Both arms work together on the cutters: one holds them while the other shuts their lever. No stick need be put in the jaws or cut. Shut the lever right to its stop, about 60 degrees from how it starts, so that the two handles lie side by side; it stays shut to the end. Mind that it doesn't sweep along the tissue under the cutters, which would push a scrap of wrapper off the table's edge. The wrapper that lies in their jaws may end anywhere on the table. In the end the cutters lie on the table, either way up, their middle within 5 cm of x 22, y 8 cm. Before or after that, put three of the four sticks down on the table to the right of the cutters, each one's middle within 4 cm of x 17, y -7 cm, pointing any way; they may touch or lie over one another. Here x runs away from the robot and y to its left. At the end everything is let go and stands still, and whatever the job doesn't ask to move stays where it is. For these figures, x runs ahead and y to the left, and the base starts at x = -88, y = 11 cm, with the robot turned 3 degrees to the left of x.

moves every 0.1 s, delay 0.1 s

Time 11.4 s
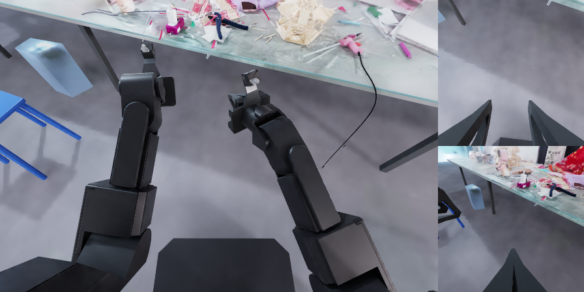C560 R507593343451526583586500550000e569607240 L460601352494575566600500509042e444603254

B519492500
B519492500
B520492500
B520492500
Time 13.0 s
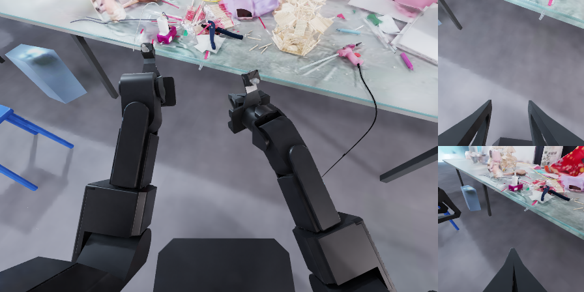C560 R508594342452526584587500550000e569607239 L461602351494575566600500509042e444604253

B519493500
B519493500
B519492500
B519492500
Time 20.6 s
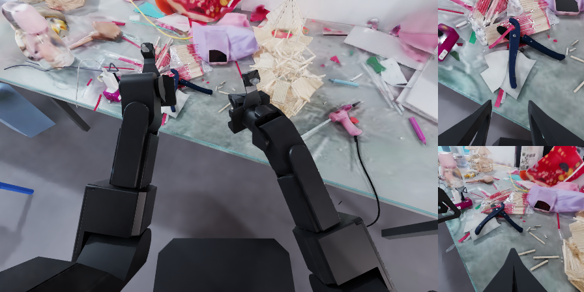C559 R508594345451526583586500551000e570608243 L461602354493575566600500510042e445603257

hold
L500507508497500500500
L500515517494499499500
L499523523491499499500
L499524521491499499500
L499522517492498499500
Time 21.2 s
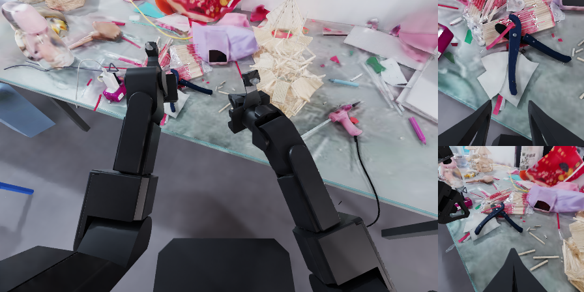C559 R508594345451526583586500551000e570608243 L461607360493579560600501510042e445601262

L499519514493498499500
L499514510495499499500
L499511508496499498500
L499510506496499498500
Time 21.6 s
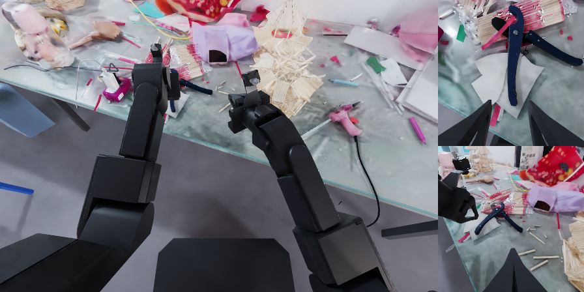C559 R508594345451526583586500551000e570608243 L461613365493584554599502511042e446599268

L499508507496499499500e496493509
L500507506497499499500e496493509
L500507506
L497508504497500500500
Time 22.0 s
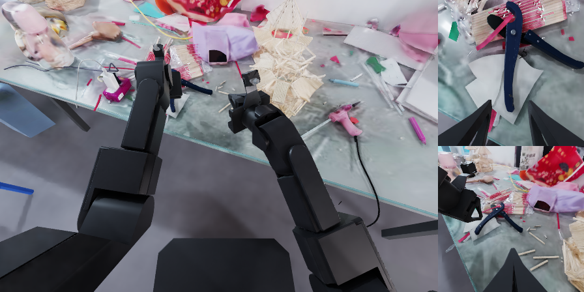C559 R508594345451526583586500551000e570608243 L462615368494585552599500512042e446597271

L497508504496499500500
L496504504
L497503502
L498503499
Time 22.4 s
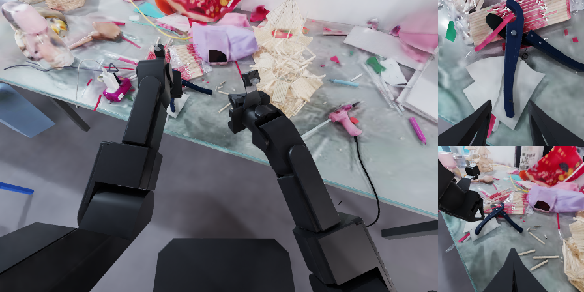C559 R508594345451526583586500551000e570608243 L461617370494586550599500512042e446596272

L498502499
L498502499
L498502499
L498502499
L498501499
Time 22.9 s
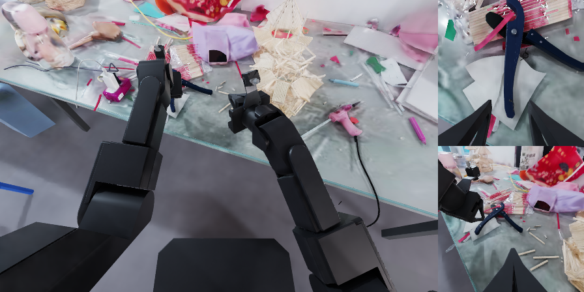C559 R508594345451526583586500551000e570608243 L461617370494587549599500512042e446596272

hold
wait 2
L498508504
L497516508501500501500
L497523508
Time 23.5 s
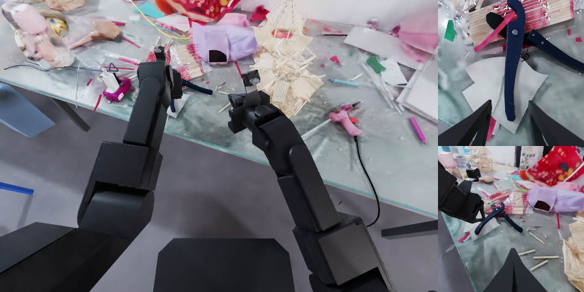C559 R508594345451526583586500551000e570608243 L461619371493586550599500512042e446596273

L498522508
L499517506
L500513503
L501505501500500499460
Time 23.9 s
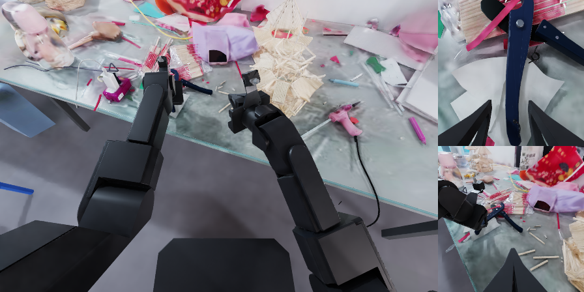C559 R508594345451526583586500551000e570608243 L459628373492586550599502512042e446596273

L502500501500500499460
L503497501500500499473
L502497501500500499483
L502497502500500499483
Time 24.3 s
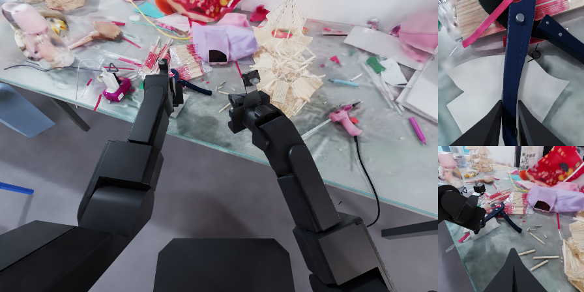C559 R508594345451526583586500551000e570608243 L459630373492587549599502512018e446596273

L502496502500500499483
L502486501
L501475500
L506472493502505499490
L510471488505511500490
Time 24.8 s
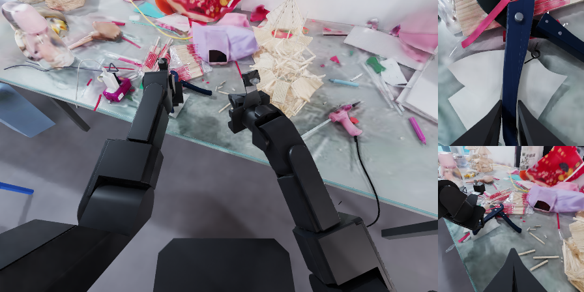C559 R508594345451526583586500551000e570608243 L460628371494589545599501511018e445596273

L513477477505515500490e481507479
L514486470504516501490
L510489480504512502490
L512486484503510500490
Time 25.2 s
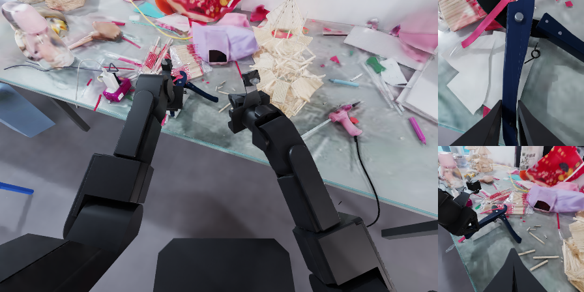C559 R508594345451526583586500551000e570608243 L464624362503588547600500493018e440598266

L513483486504511500490
L512484485504510500490
L510490485503509500490
L509491488503508500490
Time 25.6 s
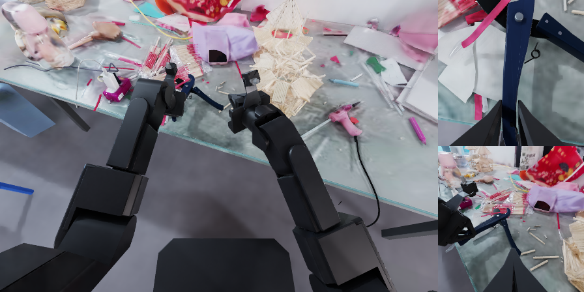C559 R508594345451526583586500551000e570608243 L468622357510588547598500480018e437600262

L507489491503506501490
L507489492503505500490
L508489494503505500490e489496498
L507490493503505500490e488495499
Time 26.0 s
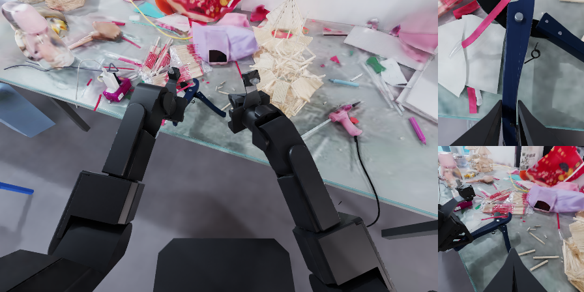C559 R508594345451526583586500551000e570608243 L470622353513588546597499474018e435600259

L506492492502506501490
L507491493502505500490
L507491496503503500490
L505491498503502500490
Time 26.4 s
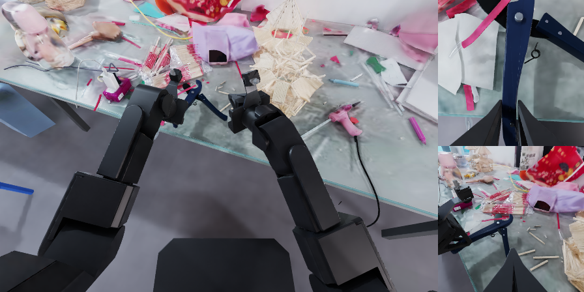C559 R508594345451526583586500551000e570608243 L471621351515588546595500470018e432599259

L504492499
L504492499
L504492499
L503493499
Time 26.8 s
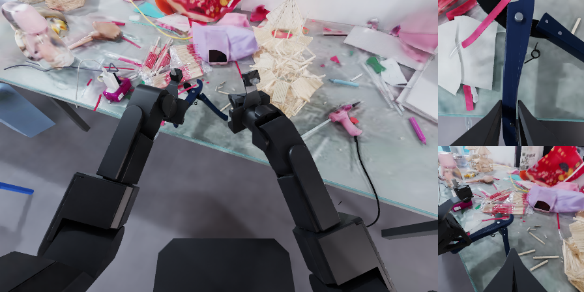C559 R508594345451526583586500551000e570608243 L471621351515587547595500469018e432599259

L502496499
L500498500
L500499500
hold
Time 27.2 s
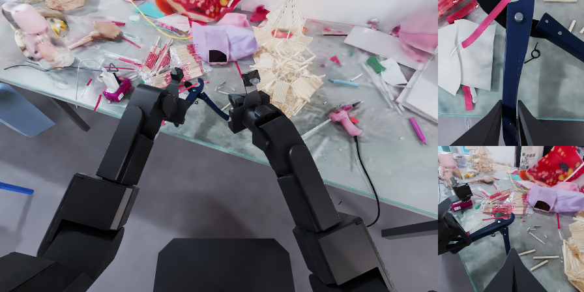C559 R508594345451526583586500551000e570608243 L472620350515587548595500468018e432599258

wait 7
R504509510500505500500
R508519519500511500500
R507532522497512499500
R503534522497511500500
R504529520498510500500
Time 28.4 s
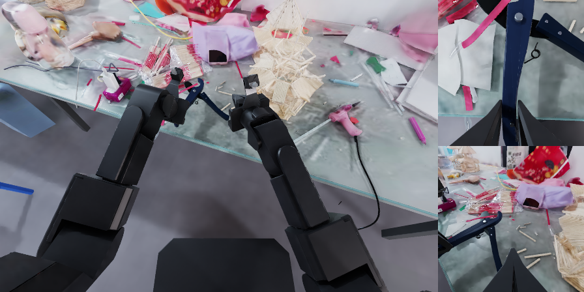C559 R511601351463525589592500539000e567608243 L472620350515587548595501468018e432599258

R501530517498505500500e499496513
R498531514e506495515
R496526510
R496525499498500498500
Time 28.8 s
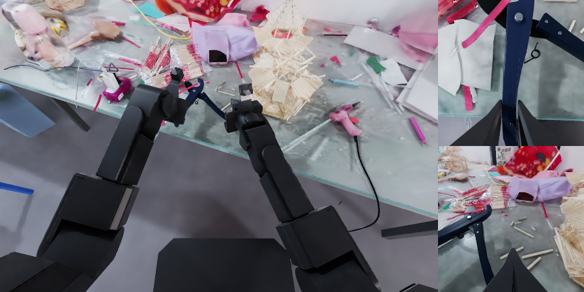C559 R511612357468525592595501532000e564608246 L472620350515587548595501468018e432599258

R491521490
R482515479
R476514470497499499500e495502484
R467507469e492501485
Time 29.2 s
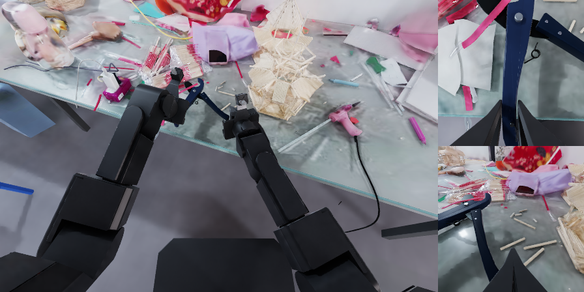C559 R509618354471526592595499530000e563608244 L472620350515587548595501468018e432599258

R465499473
R466497478
R462498479
R460498483e483498501
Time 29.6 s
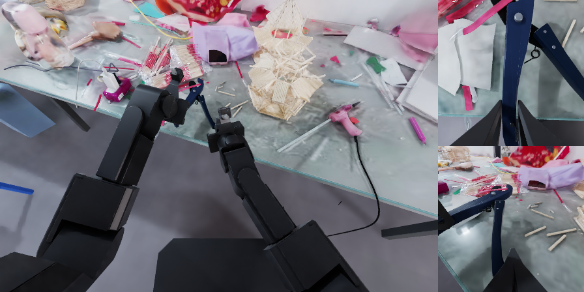C559 R498620345470526592595499531000e559609240 L472620350515587548595501468018e432599258

R462500486e486497507
R473502491
R477498498
R479496502
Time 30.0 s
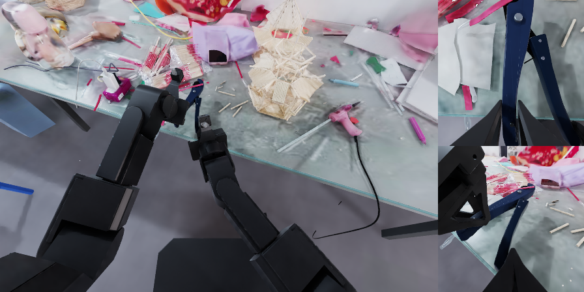C559 R487620340469527591595500532000e554609240 L472620350515587548595500468017e432600258

R476495501e492495518
R479495502e496495520
R482495503501497499500
R490498503
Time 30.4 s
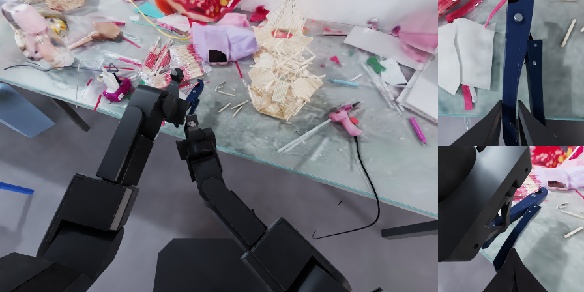C559 R480619340469526591595501532000e551608244 L472620350515587548595500468017e432600258

R494499502
R491496502e501495516
R488495503e501494519
R487494504502498499500
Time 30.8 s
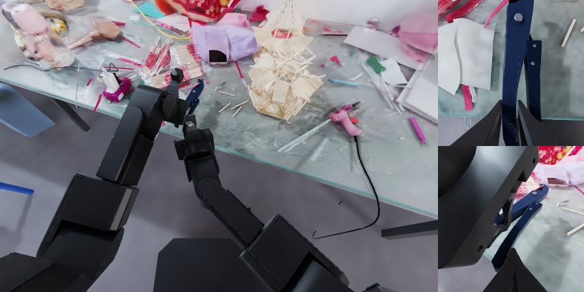C559 R478619340470527591595502531000e550607247 L472620350515587548595501468017e432600258

R492498503
R494499502 L501498500
R495498502e501496510 L501498500
R495496502e501496509 L501498500
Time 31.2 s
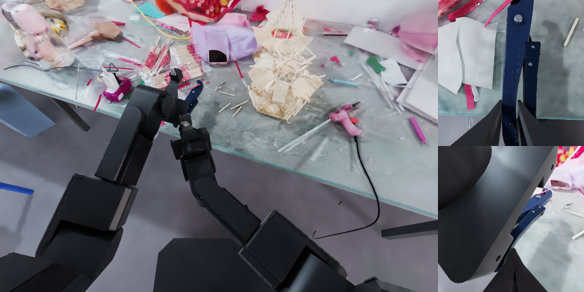C559 R477620340470527591595501531000e550607249 L471620350515587547595501469017e431599258

R495495502502498499500 L501498500
R495495502502498499500 L502498500
R495495502 L502498500
R496496502 L502498500
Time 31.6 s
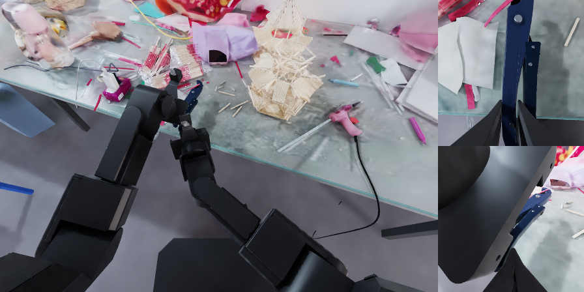C559 R476620340470527591595501531000e551606250 L471620350515587547595501469017e431599258

R496496502 L502498500
R496496502 L502498500
R496496502 L502498500
R496496502 L502498500
R496496502 L502498500
R496496502 L502498500
R496496502 L502498500
R496496502 L502498500
R496496502 L502498500
R508493494 L502498500
R520491486 L502498500
R531488481 L504498500500497500490
R538494479498501499500 L506499500500494500490
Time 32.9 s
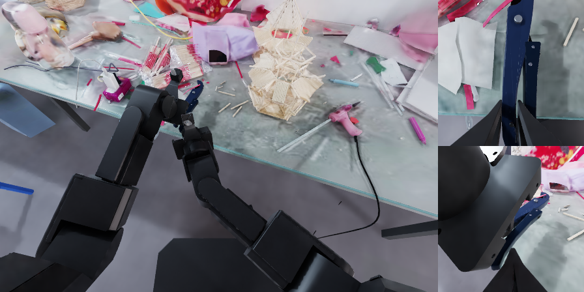C559 R480617339469526591595501532000e555607249 L471620350514587547595501469017e432600258

R538494480e537500485 L508500499500493500490
R525491488e526499493 L506499498500496500490e503499501
R525492491499501500500 L506500498500495500490e504499501
R530494490496502500500 L507500499500492501490
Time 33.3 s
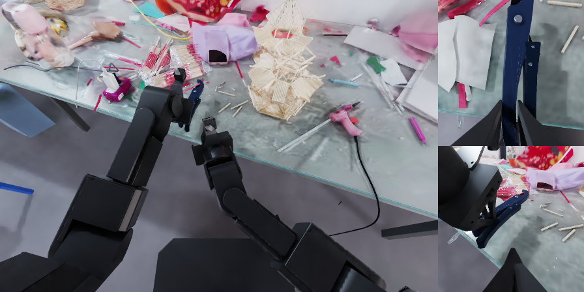C559 R492615334470528591595499532000e567607245 L475621350511587548597500477017e437601259

R539491489496503500500 L506500500500489501490
R532496493497503500500 L511500498500494499490
R529494493497503501500 L508505498500496500490
R533494492496503500500 L502508499499494501490
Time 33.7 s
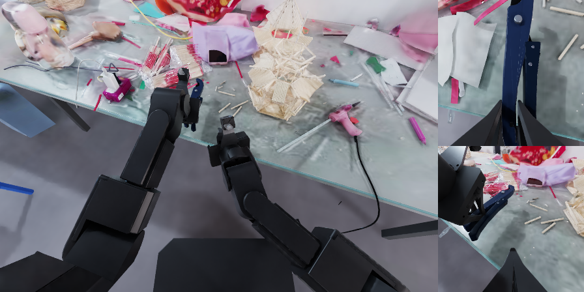C559 R503612331472532590595500530000e576607242 L478620350506586550599500488017e442602259

R542491491497503499500 L505511498498493501490
R532495493497502500500 L504509498499495501490
R528493493497502501500 L502513498
R532494491496503500500 L498517499e495498498
